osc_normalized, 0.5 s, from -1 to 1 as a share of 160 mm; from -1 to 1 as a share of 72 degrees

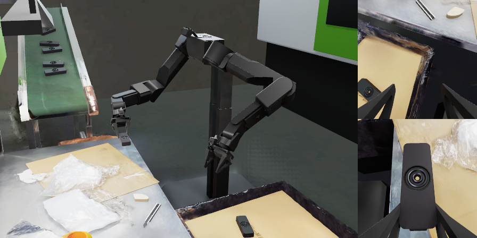R 586 69 107, 2 69 -72, 100 -4 -2, 44. L 291 550 104, 66 30 -69, 41 -91 0, 67. Base. Camera 897 1882 860, -30 -89 -34, -95 32 0

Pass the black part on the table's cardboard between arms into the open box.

[-0.088, 0.096, 0.074, 0.003, 0.004, 0.108, 1.00, 0.468, -0.586, 0.125, -0.011, 0.009, -0.452, -0.40, 0.000, 0.000, 0.001]
